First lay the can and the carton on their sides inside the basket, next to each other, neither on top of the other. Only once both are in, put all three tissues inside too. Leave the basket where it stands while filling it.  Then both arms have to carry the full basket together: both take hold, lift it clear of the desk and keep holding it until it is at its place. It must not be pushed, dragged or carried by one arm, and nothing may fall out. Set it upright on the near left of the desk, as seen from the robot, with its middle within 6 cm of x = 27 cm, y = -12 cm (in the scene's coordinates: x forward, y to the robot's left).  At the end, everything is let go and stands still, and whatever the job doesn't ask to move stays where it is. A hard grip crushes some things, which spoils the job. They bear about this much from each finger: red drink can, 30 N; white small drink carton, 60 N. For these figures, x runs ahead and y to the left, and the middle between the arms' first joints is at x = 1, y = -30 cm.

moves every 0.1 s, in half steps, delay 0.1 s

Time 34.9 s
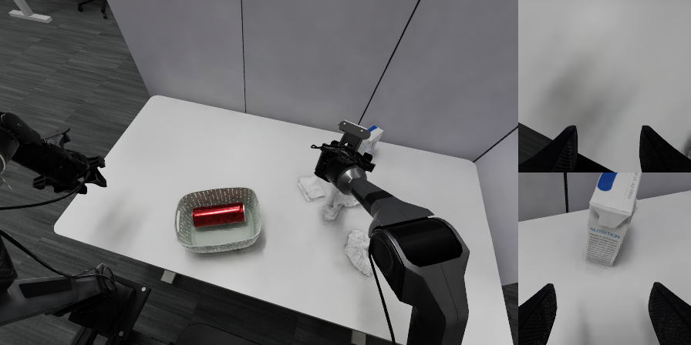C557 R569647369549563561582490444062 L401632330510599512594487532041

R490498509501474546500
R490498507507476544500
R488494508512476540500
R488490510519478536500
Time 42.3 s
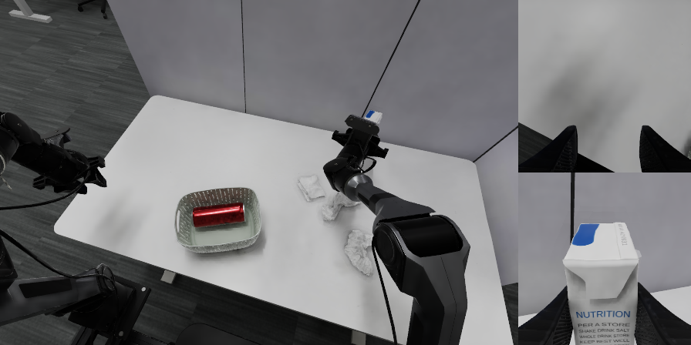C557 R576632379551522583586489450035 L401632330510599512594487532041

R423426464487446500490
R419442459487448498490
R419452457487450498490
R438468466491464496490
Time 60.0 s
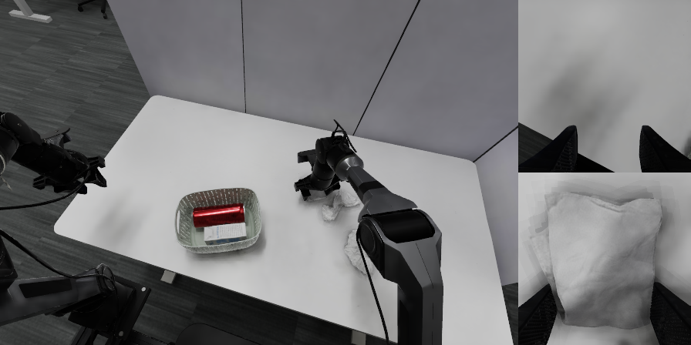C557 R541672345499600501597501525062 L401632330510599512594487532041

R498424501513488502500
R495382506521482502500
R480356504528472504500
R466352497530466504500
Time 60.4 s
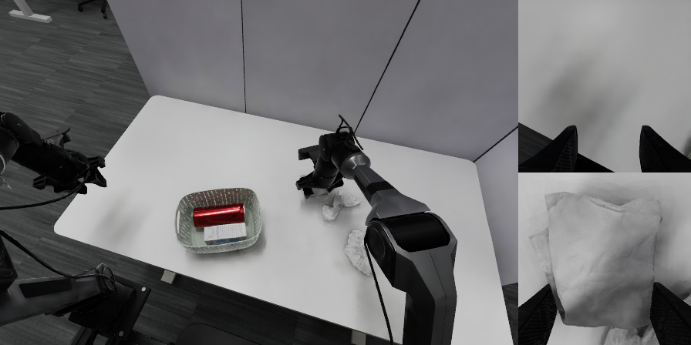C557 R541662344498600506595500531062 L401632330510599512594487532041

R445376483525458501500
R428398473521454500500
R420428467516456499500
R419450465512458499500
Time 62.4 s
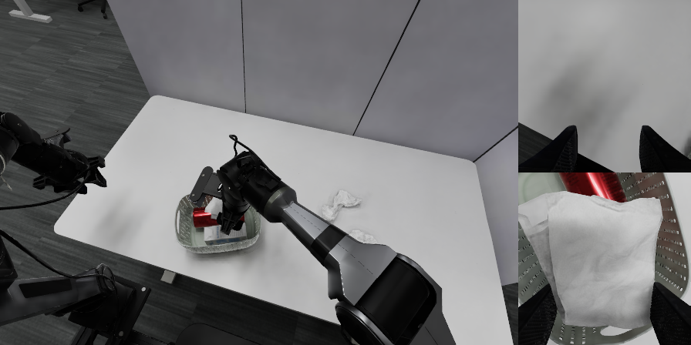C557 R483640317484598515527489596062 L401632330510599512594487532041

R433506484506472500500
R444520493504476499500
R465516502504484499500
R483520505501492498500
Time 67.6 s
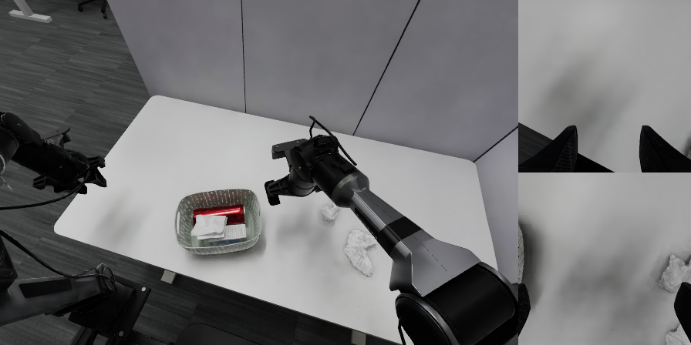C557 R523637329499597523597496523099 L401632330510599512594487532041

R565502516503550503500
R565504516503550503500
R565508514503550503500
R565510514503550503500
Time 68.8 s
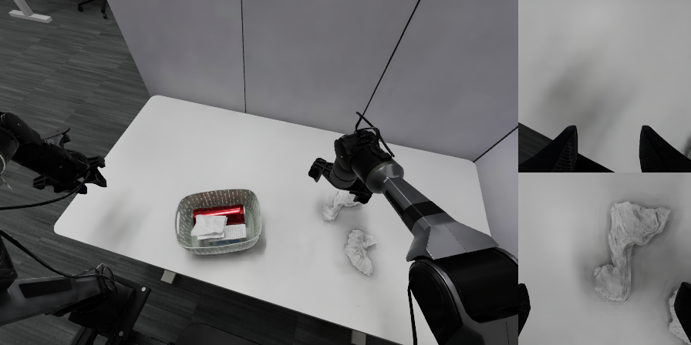C557 R551645337513597520583501445099 L401632330510599512594487532041

R521522508500522500500
R519520507499518498500
R516520506499514498500
R514518506499512498500
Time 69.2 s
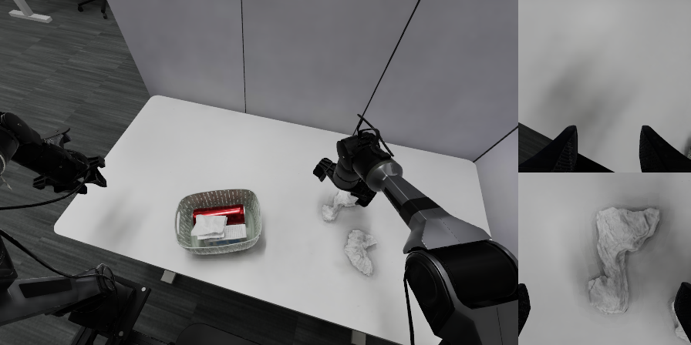C557 R554648338515597518576500435099 L401632330510599512594487532041

R514516504499512498500
R514516504499512498500
R512514505500510500500
R509508504500508500500
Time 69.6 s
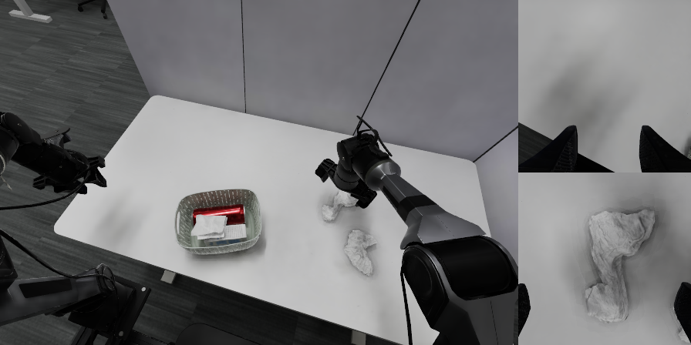C557 R556651339516597516572500431099 L401632330510599512594487532041

R505504503
hold
hold
R502504499
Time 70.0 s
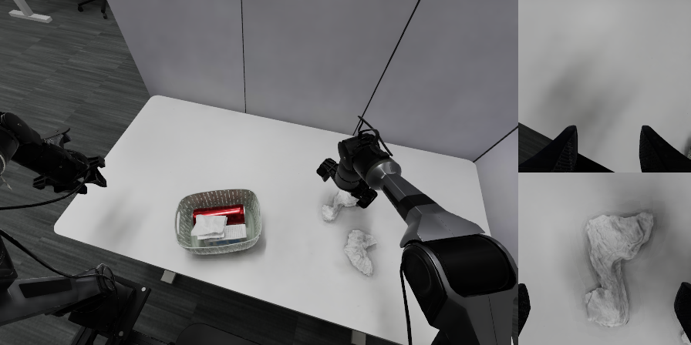C557 R557651339516597516571500429099 L401632330510599512594487532041

hold
hold
hold
hold
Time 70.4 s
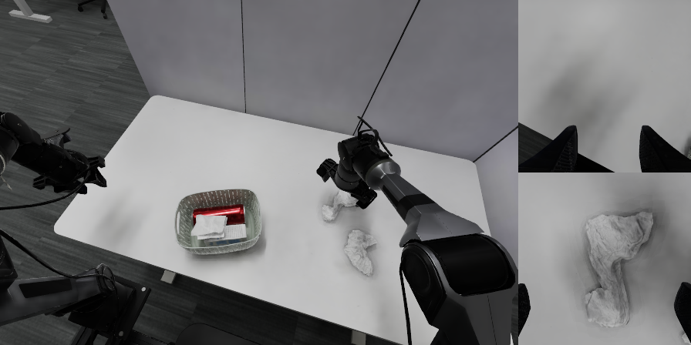C557 R557652339516597516570500429099 L401632330510599512594487532041

R502510499498498501493
R502518499495498504493
R503542497488498510486
R503558495484498515488
R501548496487500514492
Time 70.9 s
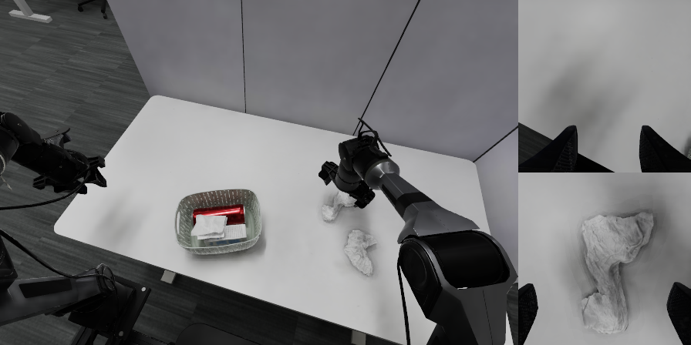C557 R558656339514598512570499429086 L401632330510599512594487532041

R499542496491500513500
R496536499493500510500
R496528501496498507500
R496528499498498507500
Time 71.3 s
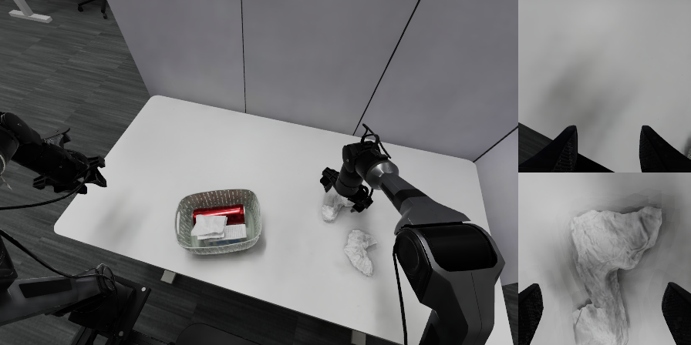C557 R558663338509599506570498428081 L401632330510599512594487532041

R496524501
R496526499
R496522495
R496522493
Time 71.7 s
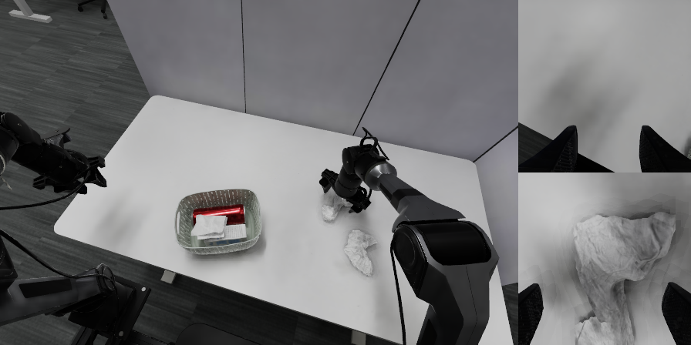C557 R558667339507599507570500429081 L401632330510599512594487532041

R497520490
R497522490
R498524492
R498524492
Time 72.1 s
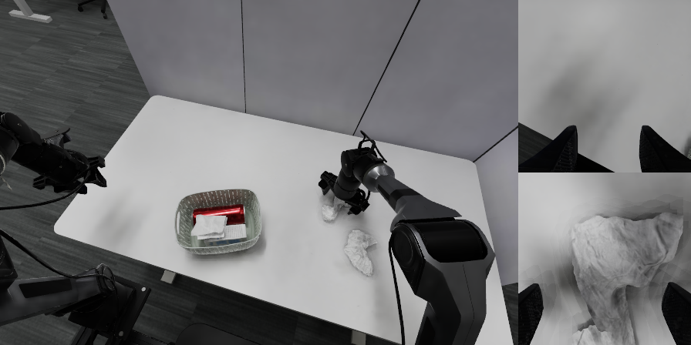C557 R558669339507599507570500429081 L401632330510599512594487533041

R498516492495500504493
R497510490497500503493
R498506492497500503486
R496504493496500501486
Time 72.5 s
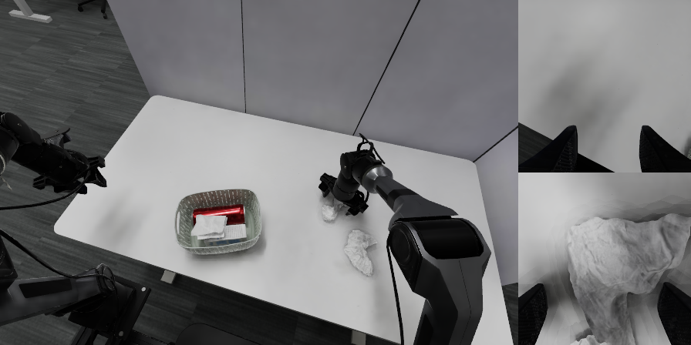C557 R558671339507600507570500429073 L401632330510599512594487533041

R496502493496500501486
R496502493497500503486
R496502495499500502486
R499502496498500501486
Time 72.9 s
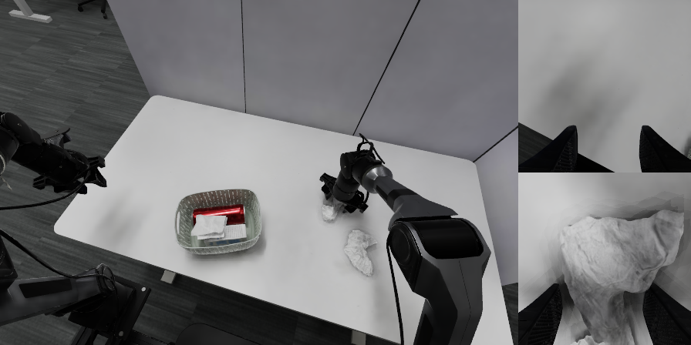C557 R558672339506600507570500429052 L401632330510599512594487533041

R499502496498500501486
R501502496498500501486
R499502498500500500486
R499502498500500500486
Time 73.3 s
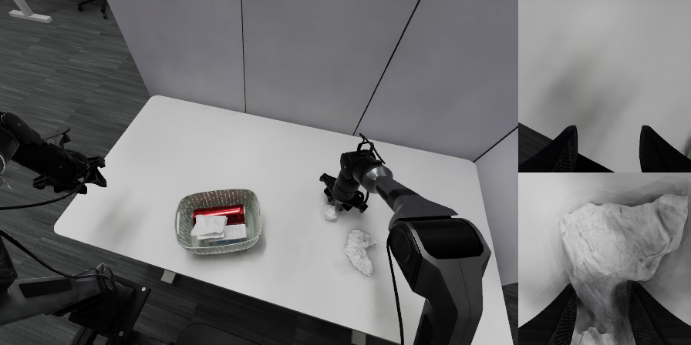C557 R558672339506600506570500429033 L401632330510599512594487533041

R501502498500500500486
R499502496498500501486
R499502496498500501493
R499502496500500500493
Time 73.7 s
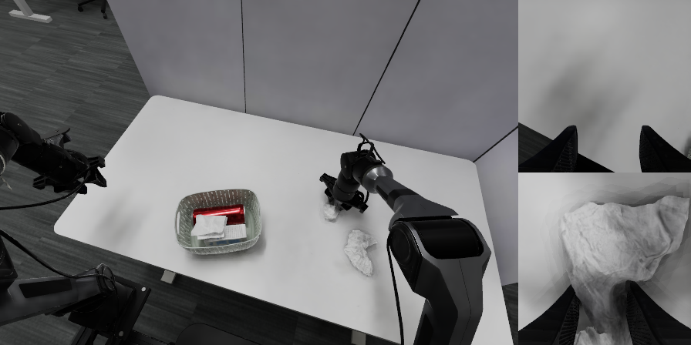C557 R558672339506600506570500429031 L401632330510599512594487533041

R499502498500500500493
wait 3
R493486498502504499490
R486470496504506501490
R470434496511514503490
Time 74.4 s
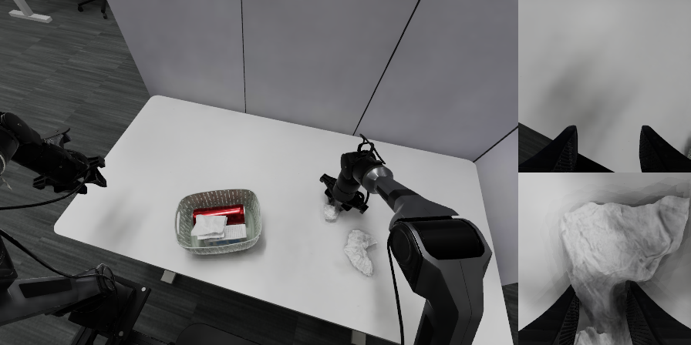C557 R558672338506600506570500429030 L401632330510599512594487533041

R452398501520520505490
R435374504525522507490
R423370502526524509490
R410382497524522510490
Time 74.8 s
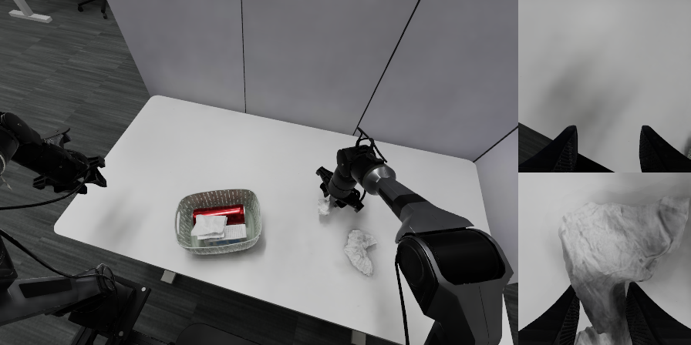C557 R550658337505599514563508423030 L401632330510599512594487533041

R400394494520522513490
R402416493516518512490
R410430497514514511490
R413440501514512511490
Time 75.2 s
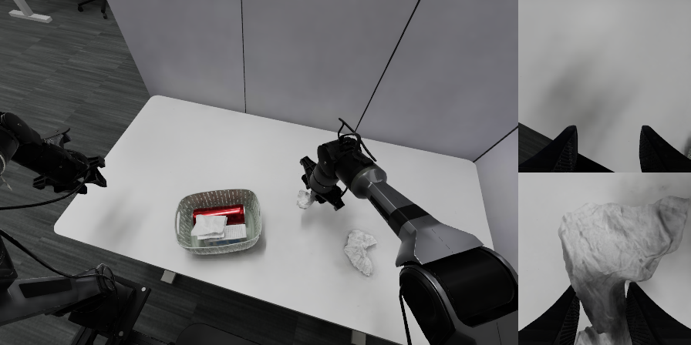C557 R535646335501598521553517417030 L401632330510599512594487533041

R443452504510506507490
R441458505510506505490
R432462503510504505490
R417464501509506508490
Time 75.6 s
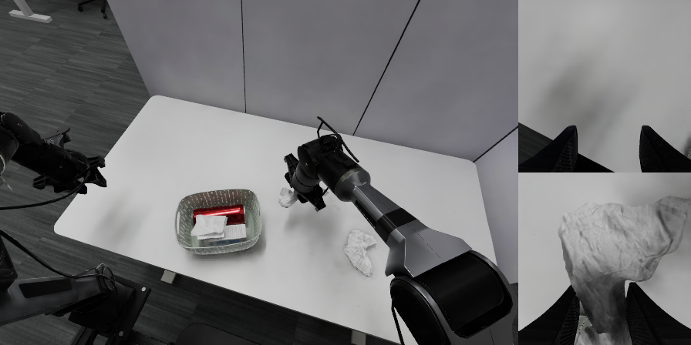C557 R524641334498597523550521416030 L401632330510599512594487533041

R438474503508504506490
R438480503506506507490
R432480501506506507490
R417478501506506507490
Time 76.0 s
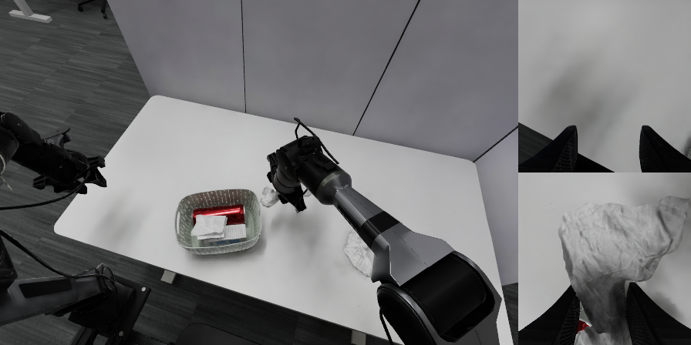C557 R512639332495597525546525415030 L401632330510599512594487533041

R438480501506504505490
R438480501506504507490
R432480501506506507490
R417478501507508508490
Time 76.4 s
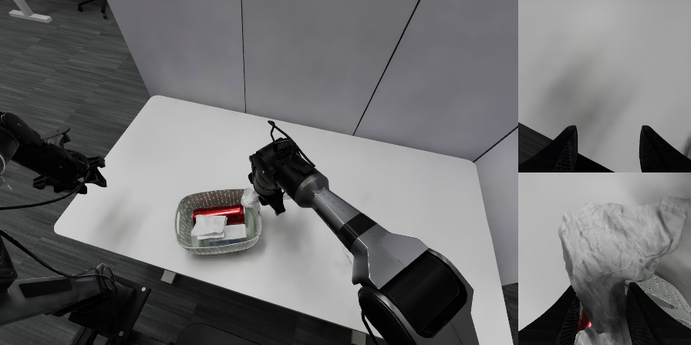C557 R501639331492596526543527414030 L401632330510599512594487533041

R438480501506506507490
R438480501507506508490
R432478501507508510490
R417478501508510512490
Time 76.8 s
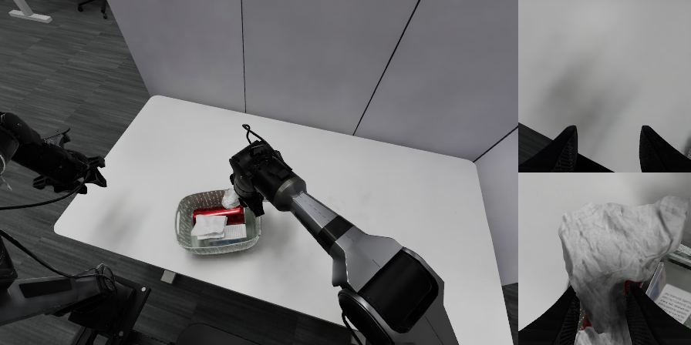C557 R490638330489596527539529413030 L401632330510599512594487533041

R437478500507506508490
R437486500504506507490
R431492499503508510490
R440494503504510507490
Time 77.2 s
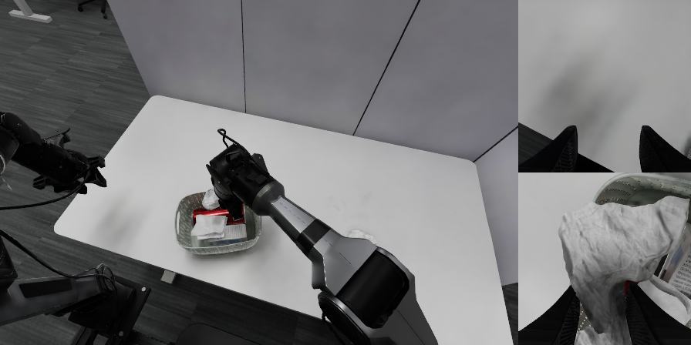C557 R479638329486595528535532412030 L401632330510599512594487533041

R454510501501508504490
R471524502498506501490
R490532507497504497490
R496530509496502495490
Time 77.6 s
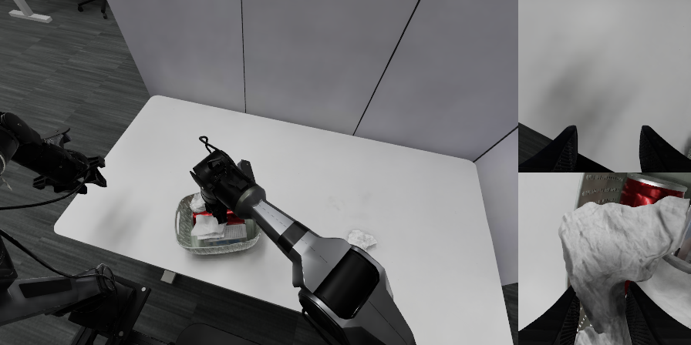C557 R472643328486595527531530410030 L401632330510599512594487533041

R500522508
R500506508
R500502508502500499490
R501504510499500498490
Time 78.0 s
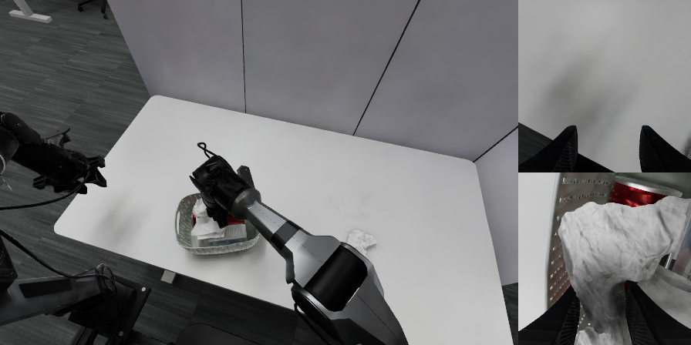C557 R473648327489597524531526409030 L401632330510599512594487533041

R501506510
R501504510
R501502510502500499490
R503504510499500498490
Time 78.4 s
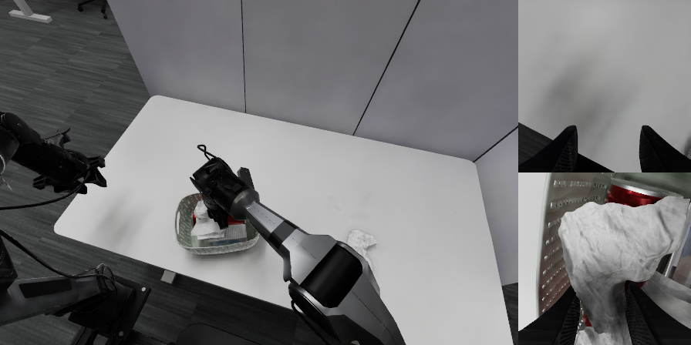C557 R473651328490597522532524408030 L401632330510599512594487533041

R502504508
R501496510502500499514
R498488509502500501514
R496484509505500503510
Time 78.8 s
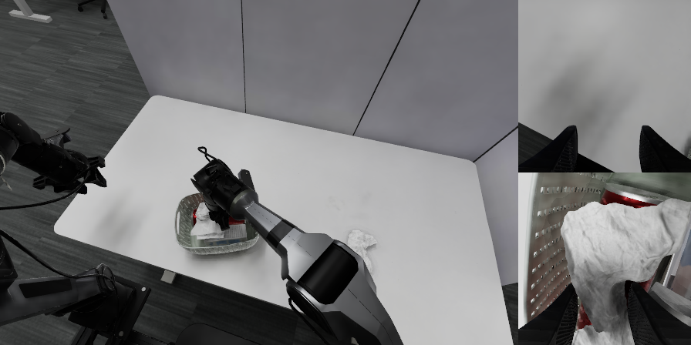C557 R473654327492598521532522408037 L401632330510599512594487533041

R496482509
R496482509
R498484509
R498486509
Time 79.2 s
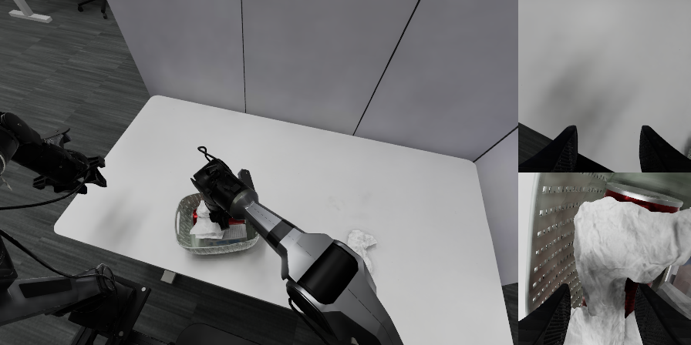C557 R473654328492597521532523408042 L401632330510599512594487533041

R500488506
R499492504
R501492502
R501494502
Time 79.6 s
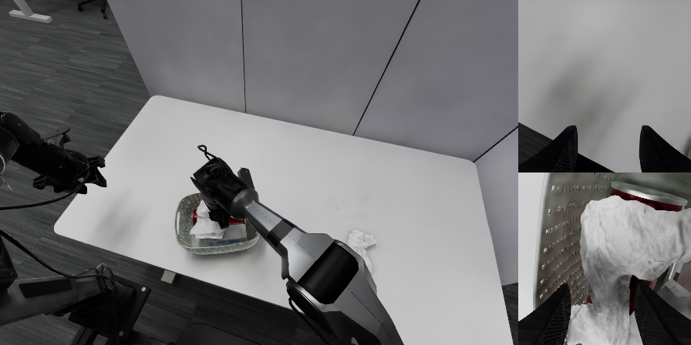C557 R473653328491597522532524408042 L401632330510599512594487533041

hold
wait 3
R499488498
R501474498503500503500
R510444493506496505500
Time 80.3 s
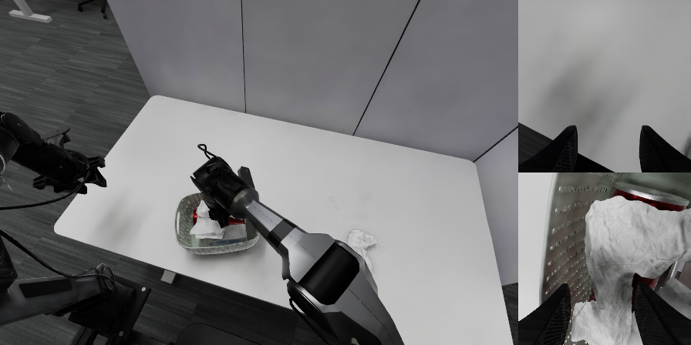C557 R473651329491597523532525408042 L401632330510599512594487533041

R522420489510494505500
R547434482508486498500
R569458478504478493500
R561486482501480489500
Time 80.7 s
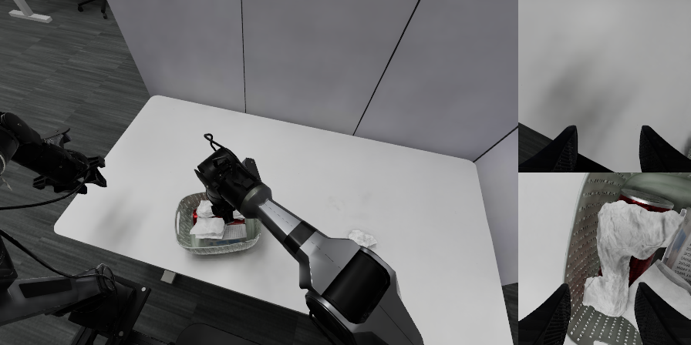C557 R477639327488596527535529411042 L401632330510599512594487533041

R564504485500478487500
R570512482500476487500
R564512483500476487500
R570510484500476487540
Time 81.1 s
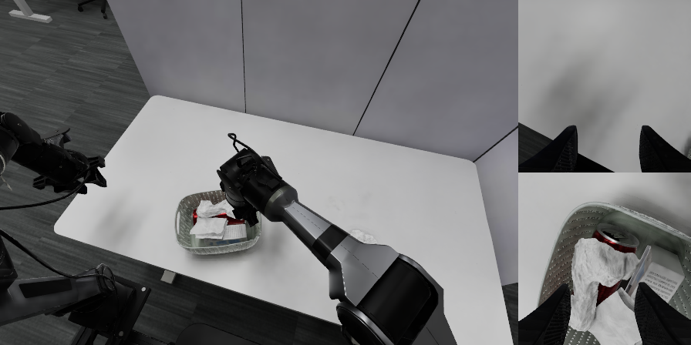C557 R489637323491596525548526416042 L401632330510599512594487533041

R574510483502476487540
R574512483503476489540
R577512484503476489525
R580512483501474489512
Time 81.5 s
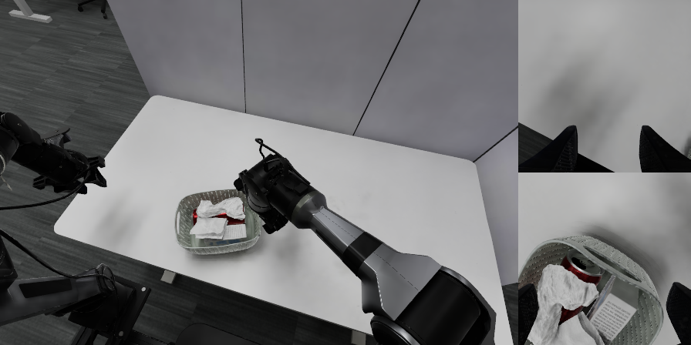C557 R501638320494597525559523423092 L401632330510599512594487533041

R582512480500474487500
R584514480502474487500
R584516480503476489500
R584516480503476489500
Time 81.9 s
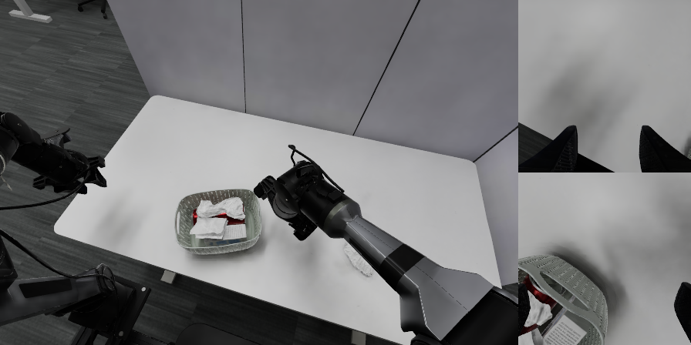C557 R515639317497597525571519432099 L401632330510599512594487533041

R584518480501476489500
R584520480500476487500
R584522480500478487500
R584524480500480487500
